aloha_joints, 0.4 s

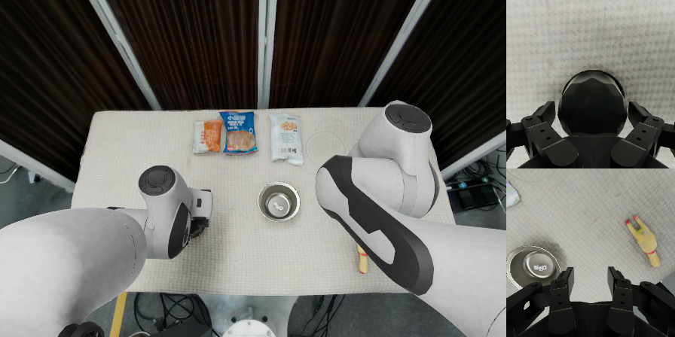R joints -7 -3 15 -138 5 131 -7, 460 -178 185, -8 3 -100, -55 -84 1, 41. L joints -33 7 27 -157 -10 163 43, 391 225 43, -1 1 -100, -100 -9 1, 85. Camera 208 24 882, 41 3 -91, 10 -99 1
[-0.582, 0.130, 0.471, -2.737, -0.180, 2.842, 0.754, 1.00, -0.129, -0.055, 0.268, -2.408, 0.080, 2.285, -0.121, 0.48]

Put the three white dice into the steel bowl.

[-0.590, 0.112, 0.482, -2.739, -0.157, 2.829, 0.733, 1.00, -0.129, -0.055, 0.268, -2.408, 0.080, 2.285, -0.121, 0.48]
